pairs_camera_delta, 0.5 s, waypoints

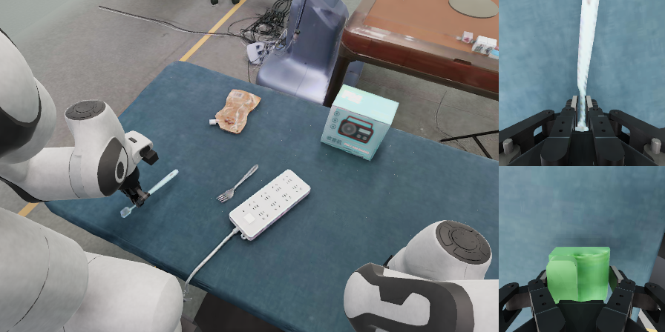R 289 293 699, 0 59 81, -28 78 -56, 63. L -297 90 842, 0 59 81, 81 47 -34, 8. Camera 801, 1 -59 -81

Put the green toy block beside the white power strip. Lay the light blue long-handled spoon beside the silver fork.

R: position x=-2 y=-2 z=-6 rotation rx=-0.1 ry=-0.3 rz=+0.1 grip=-40 | L: position x=+2 y=-2 z=-6 rotation rx=-0.1 ry=-0.1 rz=+0.0 grip=-8
